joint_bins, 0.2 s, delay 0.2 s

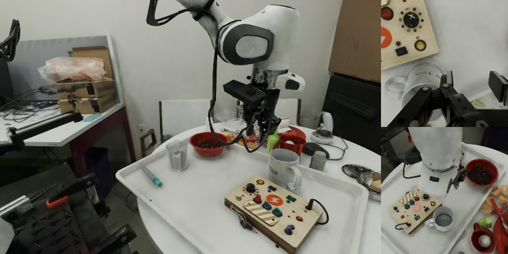R joints 19 48 -33 -100 46 133 -20, 645 -96 153, 2 14 -99, 34 93 14, 51. Camera 147 -369 425, 60 70 -39, 74 -67 -6

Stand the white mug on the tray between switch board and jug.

126 134 127 137 127 126 126 147
